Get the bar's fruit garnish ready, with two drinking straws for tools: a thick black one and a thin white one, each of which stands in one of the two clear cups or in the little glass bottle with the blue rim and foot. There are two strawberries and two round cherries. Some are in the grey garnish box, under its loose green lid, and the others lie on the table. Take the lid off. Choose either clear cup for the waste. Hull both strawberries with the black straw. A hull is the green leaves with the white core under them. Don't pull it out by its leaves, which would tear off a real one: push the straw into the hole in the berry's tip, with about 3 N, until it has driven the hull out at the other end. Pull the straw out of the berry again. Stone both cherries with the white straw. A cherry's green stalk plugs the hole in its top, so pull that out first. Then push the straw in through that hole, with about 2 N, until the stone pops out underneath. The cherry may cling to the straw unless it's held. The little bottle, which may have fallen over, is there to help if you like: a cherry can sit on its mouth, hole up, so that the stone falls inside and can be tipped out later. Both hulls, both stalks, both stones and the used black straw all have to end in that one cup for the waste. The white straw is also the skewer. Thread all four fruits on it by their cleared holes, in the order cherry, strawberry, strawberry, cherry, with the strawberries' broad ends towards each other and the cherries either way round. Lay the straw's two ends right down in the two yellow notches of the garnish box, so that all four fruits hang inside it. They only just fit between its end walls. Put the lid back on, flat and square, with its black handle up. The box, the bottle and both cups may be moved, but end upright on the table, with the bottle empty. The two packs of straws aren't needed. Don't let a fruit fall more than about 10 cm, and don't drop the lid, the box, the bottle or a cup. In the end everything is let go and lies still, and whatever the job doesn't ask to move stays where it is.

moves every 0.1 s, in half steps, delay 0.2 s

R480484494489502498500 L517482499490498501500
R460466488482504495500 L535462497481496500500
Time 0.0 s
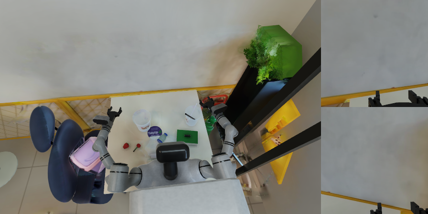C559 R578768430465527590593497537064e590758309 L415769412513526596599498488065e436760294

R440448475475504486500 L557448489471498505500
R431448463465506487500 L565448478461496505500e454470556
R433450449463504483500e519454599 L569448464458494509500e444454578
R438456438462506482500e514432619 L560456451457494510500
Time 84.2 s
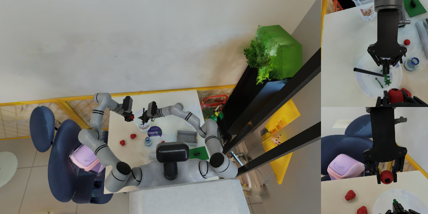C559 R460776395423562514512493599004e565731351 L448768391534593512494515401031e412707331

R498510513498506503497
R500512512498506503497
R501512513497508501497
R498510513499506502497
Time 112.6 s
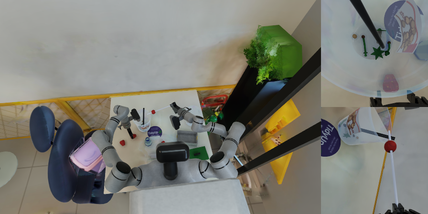C559 R516769418457556571470417547005e602726343 L440809375503600492547491412059e421724332

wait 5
L501514498
L501528498
L501532496
L501526496
L501520496
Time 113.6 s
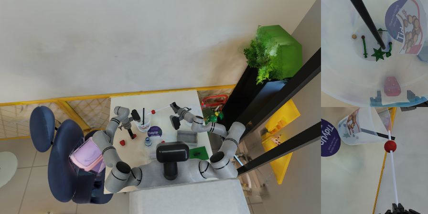C559 R516769418457556571470417547005e602726343 L440814376504600492547491412059e422726332

L499518497
L499514497
L499514497
L499514497
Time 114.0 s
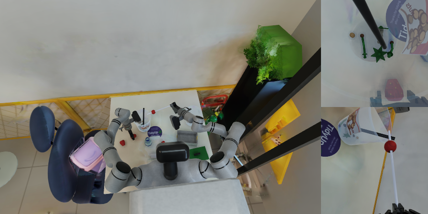C559 R516769418457556571470417547005e602726343 L441817375504600492547491412059e423728332

L499516497
L499510497
L498504496
hold
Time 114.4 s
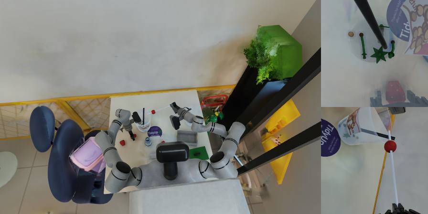C559 R516769418457556571470417547005e602726343 L441820375504600492547491412059e424729332

L498500499500500500460
L498500499500500500460
L497500501500500500460
L497500501500500500461
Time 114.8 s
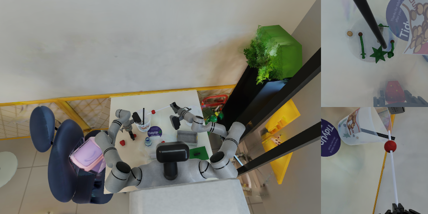C559 R516769418457556571470417547005e602726343 L441820375504600492547491412040e423729331

L497500501500500500461
L497500501500500500461
hold
hold
